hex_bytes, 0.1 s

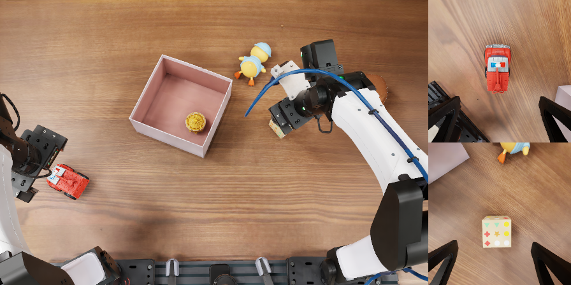R 183 772 333, -16 95 27, 82 -2 57, 84. L -337 728 181, -3 100 6, 43 -4 90, 92. Camera 884, 1 95 31, 100 -1 0

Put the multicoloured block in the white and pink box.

80080081D8008008001DF8008008008008008000E3
